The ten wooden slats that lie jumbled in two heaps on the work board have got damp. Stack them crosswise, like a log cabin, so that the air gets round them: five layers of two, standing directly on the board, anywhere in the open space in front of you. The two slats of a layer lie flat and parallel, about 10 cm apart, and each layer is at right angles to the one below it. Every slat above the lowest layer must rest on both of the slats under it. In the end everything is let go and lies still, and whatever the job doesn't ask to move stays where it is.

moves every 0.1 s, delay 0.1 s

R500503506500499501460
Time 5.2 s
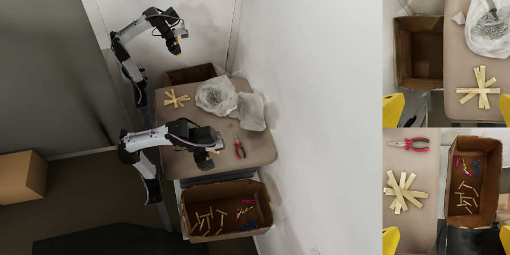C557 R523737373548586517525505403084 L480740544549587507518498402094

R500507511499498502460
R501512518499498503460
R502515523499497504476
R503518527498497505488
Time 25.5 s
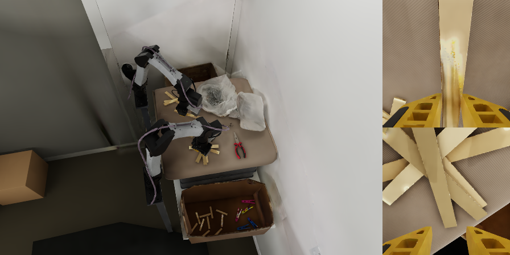C557 R515801411498600505581505442031 L487804476501600499462499408018

L499502501
L499502501
L499502501
L499502501
L499502501
hold
L499502501
L499502501
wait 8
R500499494501495499500 L501502495499500504500
R500498488502490497500 L501505489498500508500
R495506486501486497500 L499514490498500508500
R487518482499484500500 L498518493498500505500
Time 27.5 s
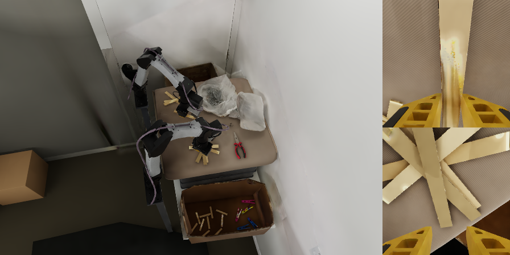C557 R517799410503600508585502448031 L486808475494600501462499408018

R485526485497486503500 L499514498499500501500
R487527487497490504500 L500512503501500500500
R490528490497494505500 L500507503
R489532491496497507500 L501503502
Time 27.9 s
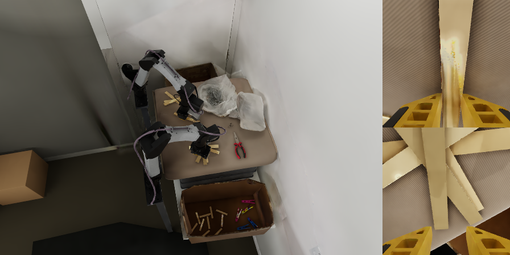C557 R514805408503600509591501458031 L486812475493600501462498408018

R487531494495499508500
R484528497495500508500
R486521497496501506500
R488517496497501505500 L500500500
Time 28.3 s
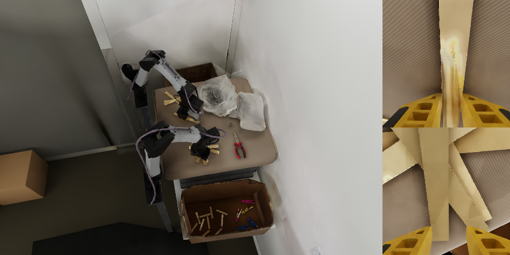C557 R514809408501600508591502459031 L486812475493600501462498408018

R488516496497501505500 L500500500501501499514
R488515496497501505500 L500500500501501499514
R488514496497501505500 L505487498499500497508
R488514496497501506500 L511473495497500494500
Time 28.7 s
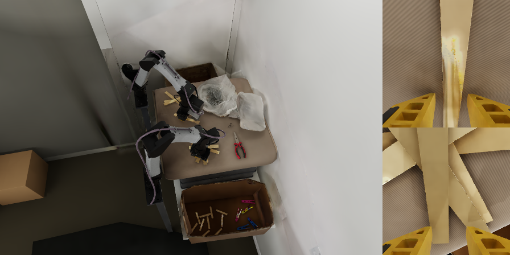C557 R513810407501600507591502458031 L486812475493600502462499408031

R490512497497500505500 L510467496494495495500
R494507498498500503500 L511462497492490495500
R496502499499500501482 L502463506493485497500
R498499499500500500482 L494468513494482499500
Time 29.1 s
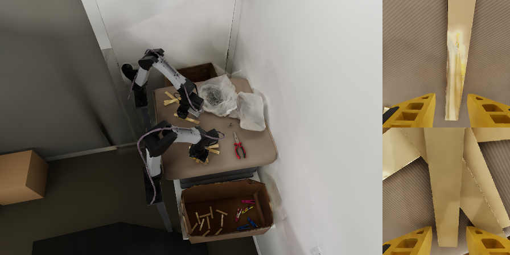C557 R511813407497600505591505458022 L486807477494600500467498406031

R499498499500500500491 L491468518493480499500
R500498499 L488470523493478500500
R506486503501500497500 L488472526493476499500
R511474507503500495500 L488474527492476498500
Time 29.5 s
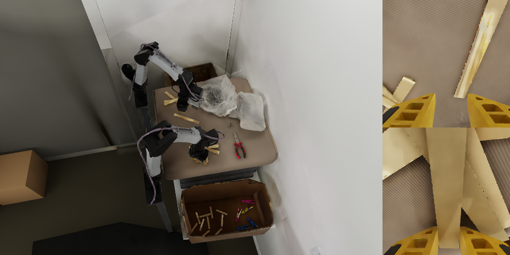C557 R510813406496600505591506458017 L483799486495600495490494401031

R512468510504500494506 L489478527492476497500
R514463514505500492500 L491480527492476496500
R509461519505499493500 L490484528493476496500
R504461523504499494500 L490486529493476496500
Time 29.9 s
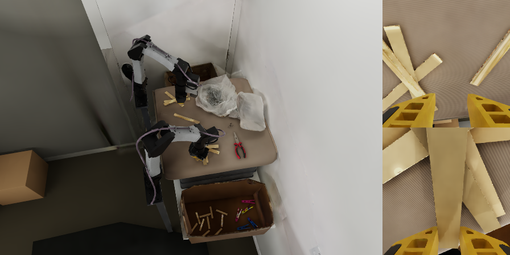C557 R510807408497600505591505458017 L480796496499600491511491401031

R500463530504500494500 L491490527493478496500
R498464535505501494500 L492492525493480496500
R496472538503501496500 L493495519494484496500
R495479538502502497500 L495497515495487496500
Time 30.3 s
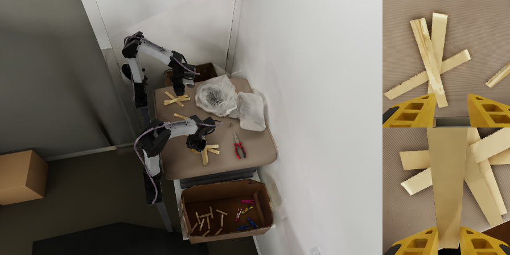C557 R506799419497600505592504462017 L477795507505599487534487407031

R494483539502502498500 L498501506495487496500
R492487538501502499500 L499505501495486496500
R492487540502502498500 L499504497495487497500
R493488541503503497500 L499503497496489498500
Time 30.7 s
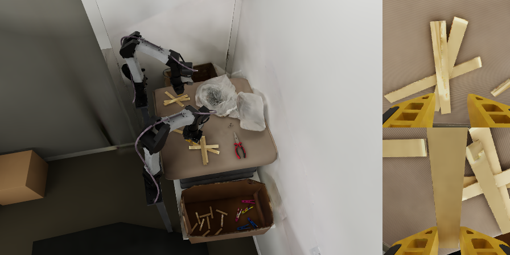C557 R501797431497600505593505463017 L476799508508599487543484411031

R493491539503503498500 L500504497498495499500
R493493536502503498500 L498507498501500501500
R498493524502503499500 L498505498
R499494521502502498500 L499503499
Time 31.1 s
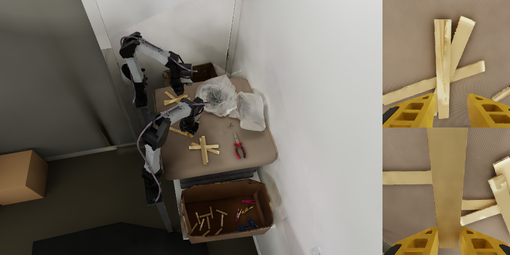C557 R497798440497600505593504463017 L476801508508599487546485412031

R500495520502502498500
R500500516502500499500
R501504509501499499500 L500499498
R503505503 L500499498
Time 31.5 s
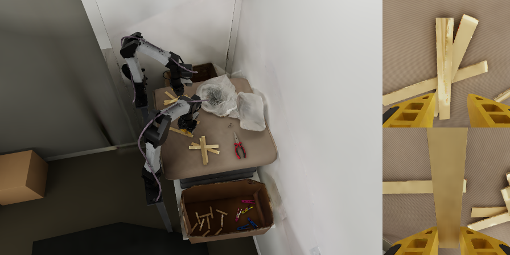C557 R496799443497600504592505462017 L476801508507599487545485412031

R502506501501498499500
R500508498
R500506498499498500500
R501506500
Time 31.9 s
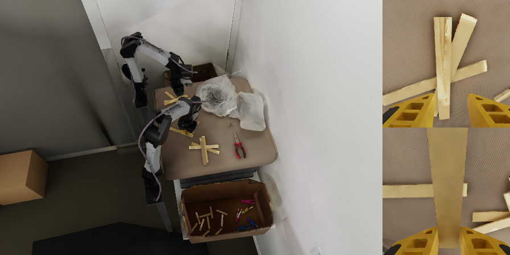C557 R496801443497600504592504462017 L476801508507599487545485412031

R501507500
R501508500500499500500
R501507500500501500500
R501504500
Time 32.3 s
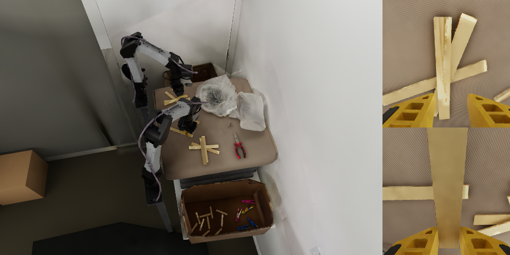C557 R496803443497600504592504462017 L476801508507599487545485412031

R501502500
hold
R502501501
hold
hold
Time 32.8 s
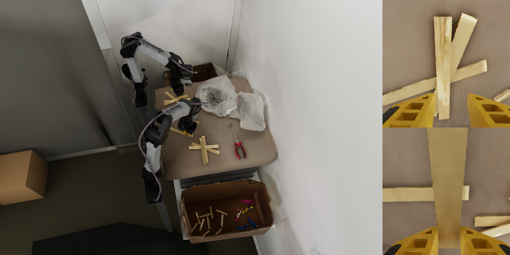C557 R496803443497600504592504461017 L476801508507599487545485412031

hold
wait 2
R504502504497500501500 L504506505
R507505509493500503500 L507512511500498500500
R505513507494500502500 L507521511
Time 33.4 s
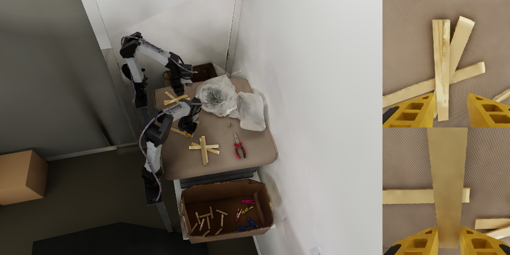C557 R496807443493600499592506461017 L478802508511599487545483413031

R502518503497500501500 L503528510
R500514499 L499528506500501504500
R499513497 L497525505500501503500
R498509496 L496520501500502503500
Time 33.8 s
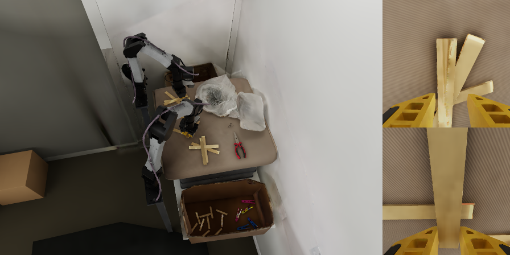C557 R497811444493600498592506461017 L479809510511599487546483413031

R499505497 L495517498500503503500
R499502498 L496512498500503503500
R500501499 L497508500500502503500
R500501498 L497506500500502503500
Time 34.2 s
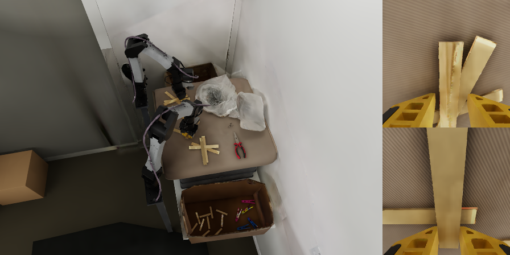C557 R496812443492600497592506461017 L479812510511599487546484412031

R500502498 L498506500500502503500
R500501498499500499514 L498506500500502503500
R500501499499500499514 L498506500
R503487505502500498509 L499504499500501501483
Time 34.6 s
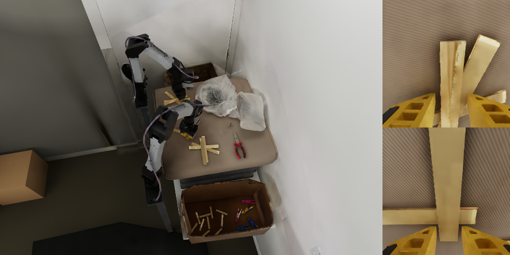C557 R496813443493600496592505461030 L479812510510599487545484412027

R506474510505500496500 L499504500500501501483
R511468508506498496500 L498501500500501502491
R516463505507496495500 L497498502
R519459499507493494500 L498497502
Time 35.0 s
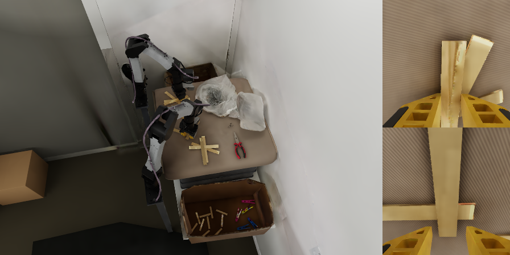C557 R496810443493600496592505462031 L479812509510599486544483412018

R520456495507490493500 L500497502
R522461484505488493500 L507486501500498498506
R521467474503486494500 L514475500500496494500
R523470469502485494500 L516470497500494493500
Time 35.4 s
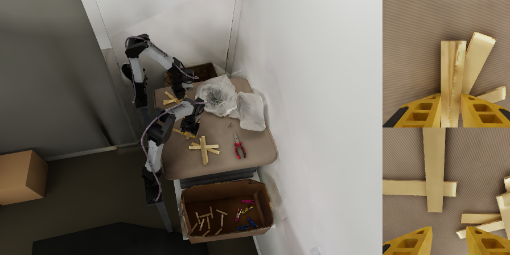C557 R502801437498600498596502472031 L477811509507599487545485412018

R522474466501484495500 L517466494500492493500
R526478468503483494500 L512466486500489495500
R527479469504482493500 L509466480500487496500
R527482468503482493500 L508467473500483496500
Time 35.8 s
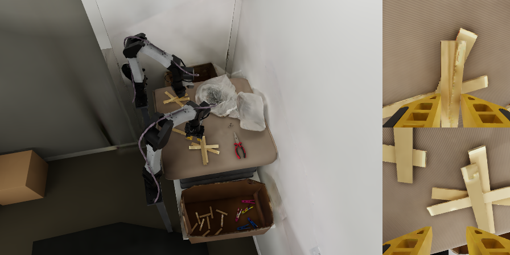C557 R507797428501600499598499483031 L478804505508599489550486414018

R527483469503481493500 L508468469500480496500
R522487472504482494500 L507476465501477499500
R518490476506482496500 L505482464502475501500
R514492481505485497500 L505486463502474502500
